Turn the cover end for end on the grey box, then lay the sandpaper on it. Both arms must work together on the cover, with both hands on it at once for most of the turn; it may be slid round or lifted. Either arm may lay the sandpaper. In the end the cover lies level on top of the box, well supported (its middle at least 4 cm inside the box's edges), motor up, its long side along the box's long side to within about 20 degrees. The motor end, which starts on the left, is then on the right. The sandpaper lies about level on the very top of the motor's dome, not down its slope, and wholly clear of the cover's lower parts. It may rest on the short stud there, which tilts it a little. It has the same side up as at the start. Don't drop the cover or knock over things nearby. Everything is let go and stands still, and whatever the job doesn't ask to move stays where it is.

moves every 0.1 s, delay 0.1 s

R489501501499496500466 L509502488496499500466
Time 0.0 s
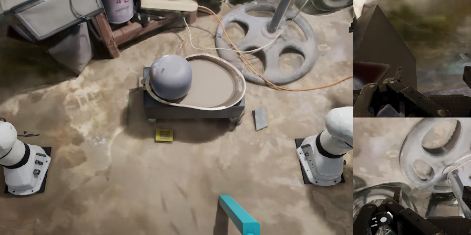C568 R667688410497588547400499497087e653643260 L311685402496587549400499494088e328647251

R478502501498492500466 L518504476492498500466
R472503502497491500468 L524503470491498499468
R474502502497492500478 L523503472492498499478
R475503502497492500488 L524506474491498499488
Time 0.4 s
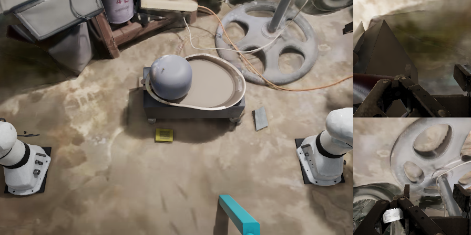C568 R658689410493589544401499487060e657643261 L318687393496591540400499492061e329650248

R474503502497491500500 L526505474491497499500
R474503502497491500500 L526504474492497499500
R474502503497491500500 L526504474493497499500
R474502503498491500500 L527505475493497499500
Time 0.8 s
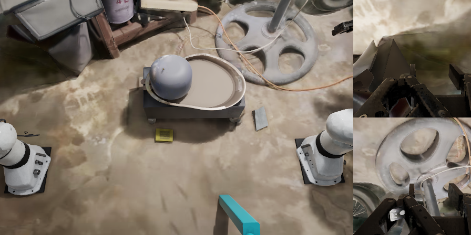C568 R648690410489591540403499474053e661640264 L328689383496596528401499488053e329652246

R474503502498491499500 L528505477493496499500
R474504502497492499500 L529505478493496499500
R474503502497492499500 L530505478494496499500
R475503503497491500500 L530505479494496499500
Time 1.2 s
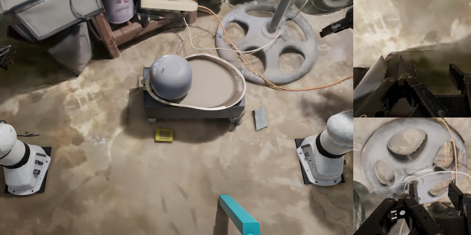C568 R637692411486593535407500462053e665636268 L340691374496598519401499483053e329654245

R474503502498491500500 L531505480495496499500
R474504502498492499500 L532505482495496499500
R474504503498492499500 L533505484496495499500
R474504503498491499500 L533505485496495499500
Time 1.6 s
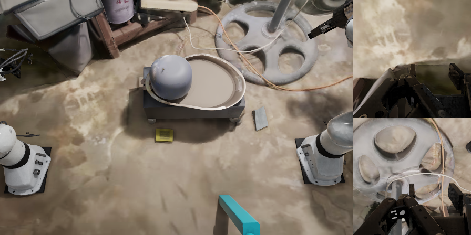C568 R627693411483594530413500451053e667632274 L353694366497599511403500478053e329655245

R475504503498491500500 L533505486496495499500
R474503502498492499500 L534506487497495499500
R474504502498492499500 L535506488497494499500
R474504503498491499500 L535506489498494500500
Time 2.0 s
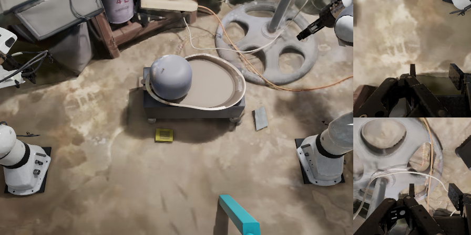C568 R617695412481595525420500440053e668628281 L366696361498600507405500470053e330654245

R474505503498491499500 L535505490498494500500
R474504503498492499500 L535505490498494500500
R474504503498492499500 L535506490498494499500
R475505503498492499500 L535506491498494499500
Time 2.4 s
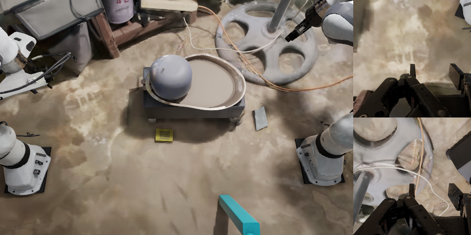C568 R606697412480596520428500431053e668624289 L381698357498600504407499462053e333652247

R475505503499491499500 L535505492499493499500
R474505502499491499500 L535505492499493500500
R474505502498492499500 L535505492499493500500
R474505503498492498500 L536506492499493499500
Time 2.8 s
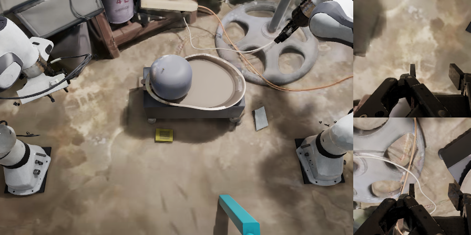C568 R596699412480597516437500422053e665621296 L395700353499600502411500453053e336649249

R474505503499492498500 L536506493499492499500
R475505502499492499500 L535506493499492500500
R476505503499492499500 L536506493499492500500
R475506503498491499500 L536505494499492499500
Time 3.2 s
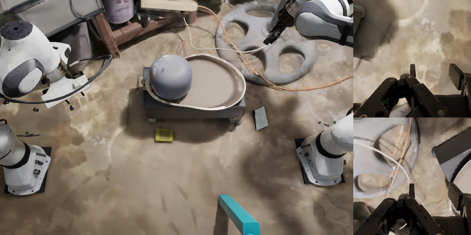C568 R586701413481597512447500415053e662618304 L409703350499600500417500444053e341647252

R473506503499491498500 L536506494500492499500
R474506502499492498500 L536506494500491500500
R475505502499492498500 L536506493500491500500
R476506504499492499500 L536505495499491500500
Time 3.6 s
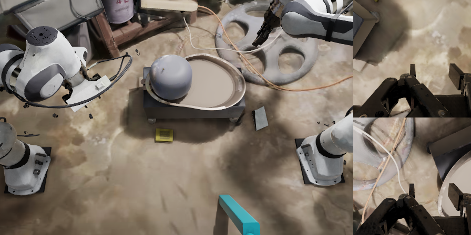C568 R575704413482598508458500409053e657617312 L424705348500600500425500434053e348646255

R476506504499492498500 L536505495499491500500
R475506503499492498500 L537506495500491500500
R475506502499492498500 L537506496500492500500
R476506503499492498500 L537507496500492500500
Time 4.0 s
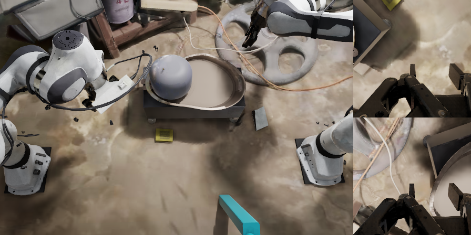C568 R565707414484598505469500405053e651616320 L438708346500600500434500425053e356645259

R476506503499492498500 L536506496499491500500
R475507502499492498500 L537506497500492500500
R476507503500492498500 L537506497500492500500
R477507503500492498500 L537506498500492500500
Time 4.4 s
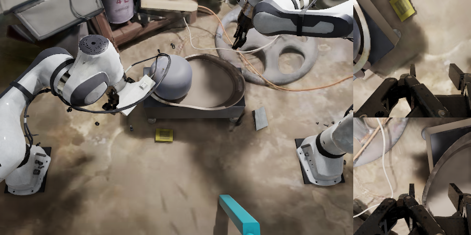C568 R555710415485599502481500402053e645617328 L452710344500600500443500418053e364646263

R476506503500492498500 L537506499499493500500
R475507503499492498500 L537506500499493500500
R475507503500492498500 L536507500499493500500
R476507503500492498500 L536507501500493501500
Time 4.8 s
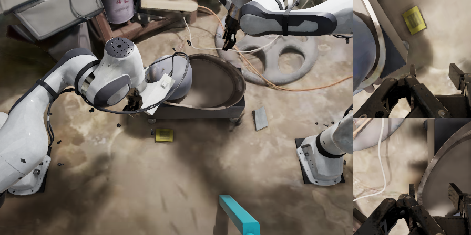C568 R545713415488599501492500400053e639619335 L467713345500600500453500412053e374648269

R476507503500492498500 L536507502500494501500
R476507503499492498500 L537507502500494501500
R476508503500492498500 L536507504499494500500
R476508503500492498500 L536507505500494500500
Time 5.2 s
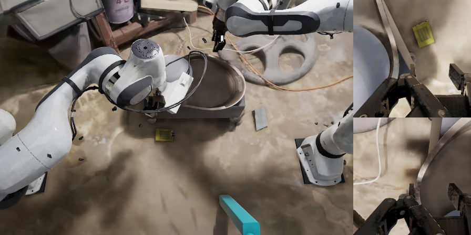C568 R535716416490599499504500400053e632622342 L482716346500600500461500408053e384652276

R476507503500492498500 L536507505500494500500
R476507503500492498500 L536508506500495500500
R476507504500492498500 L535507507499495500500
R478507502500493498500 L532507508499495501500
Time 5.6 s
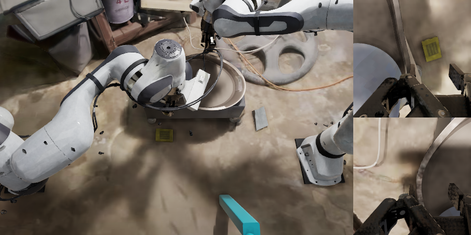C568 R525719417492600499516500401053e626626348 L496719349500600500468500405053e394658285

R486504502500495499500 L521504504500497501500
R489503502500496499500 L518504503500497500500
R490503501500496499500 L516503502500497500500
R488505501500496499500 L516504505
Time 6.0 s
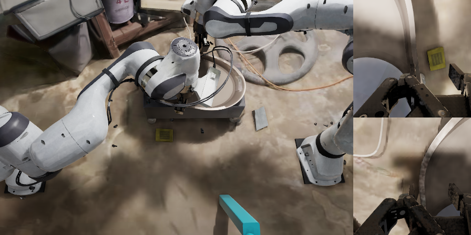C568 R519721417494600498523500403053e621629351 L504721351500600500473500404053e400664294

R490504502 L513504506499498500500
R493502501500498499500 L511502503
R494501500 L508502501500498500500
R494502500500498499500 L508503502
